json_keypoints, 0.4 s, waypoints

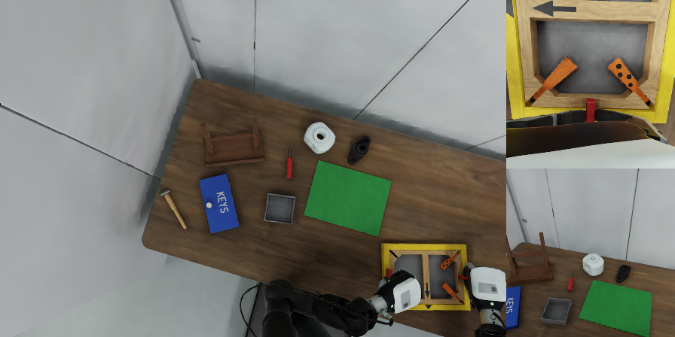R 324 -318 35, -1 8 -100, 96 28 1, 9, tips -52 137 168, -49 165 164, -38 120 98, -57 127 97, -78 130 93. L 260 -89 66, 17 4 -99, 21 -98 0, 19, tips 60 133 170, 56 172 163, 42 123 105, 60 125 99, 80 126 100. Camera 303 350 1218, 14 4 -99, 27 -96 0
{"right": {"points": [326.0, -327.3, 154.6, 310.4, -322.0, 34.9, 338.4, -313.7, 35.1], "thumb": [-52.2, 137.4, 167.6], "index": [-49.0, 164.8, 163.8], "middle": [-38.5, 120.1, 98.3], "ring": [-56.6, 127.2, 96.9], "little": [-78.3, 130.2, 93.5]}, "left": {"points": [240.0, -93.7, 184.0, 264.2, -108.0, 65.7, 256.1, -70.4, 65.8], "thumb": [59.9, 132.5, 170.2], "index": [56.1, 172.0, 162.9], "middle": [42.3, 122.6, 105.3], "ring": [60.5, 124.8, 99.1], "little": [80.0, 126.3, 100.1]}}

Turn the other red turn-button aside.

{"right": {"points": [326.7, -327.7, 153.5, 314.8, -322.5, 33.8, 333.1, -314.6, 34.0], "thumb": [-52.3, 136.9, 167.7], "index": [-49.1, 165.0, 163.9]}, "left": {"points": [239.8, -93.9, 183.8, 264.8, -110.4, 65.6, 255.6, -67.7, 65.7], "thumb": [59.7, 133.5, 170.0], "index": [55.9, 171.2, 162.7]}}
